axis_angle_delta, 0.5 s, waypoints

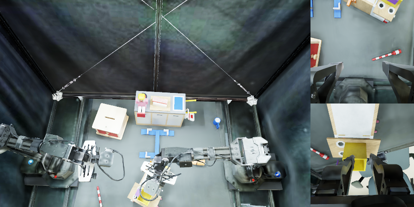R -94 -4 190, -39 16 -91, -40 -91 1, 26. L -36 236 287, -1 -26 -97, -100 0 1, 65. Camera -214 14 1245, 44 -1 -90, 2 -100 2

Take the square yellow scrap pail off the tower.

right position: -3.6 0.6 0.3; rotation: 0.39 0.80 -0.46 5.0; gripper: 2.5
left position: 0.0 0.0 0.0
